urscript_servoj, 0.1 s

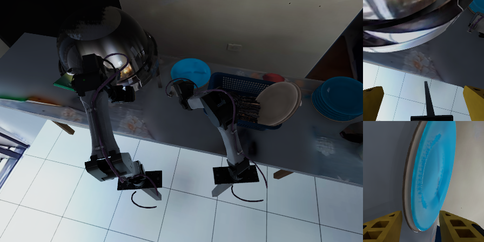R joints 31 127 74 15 36 -64, 510 -39 47, 85 -18 -50, 49 -11 87, 40. L joints 12 78 98 -84 7 11, 277 270 310, 45 -3 -89, -1 -100 2, 93. Camera -186 26 934, 47 -1 -88, -5 -100 -2
servoj([0.5381, 2.2241, 1.2867, 0.2639, 0.6277, -1.1257]) # right
rq_move(146) # right
servoj([0.2142, 1.3635, 1.7098, -1.4678, 0.1201, 0.1968]) # left
rq_move(0) # left

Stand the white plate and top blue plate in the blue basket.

servoj([0.5454, 2.1876, 1.2427, 0.2391, 0.6172, -1.1291]) # right
rq_move(144) # right
